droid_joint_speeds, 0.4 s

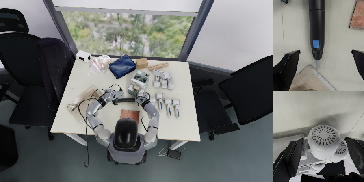R joints -85 -24 83 43 -21 45 77, 385 -145 43, 24 -41 -88, 97 7 23, 65. L joints -84 53 -68 12 -16 45 -68, 347 122 90, 16 -19 -97, -98 -13 -14, 78. Camera -177 -44 1176, 49 1 -87, 6 -100 2

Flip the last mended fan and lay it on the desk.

[-0.47, -0.64, 0.28, -1.18, 0.23, 0.25, 0.22, 0.02, 0.00, 0.00, 0.00, 0.00, 0.00, 0.00, 0.00, 0.01]
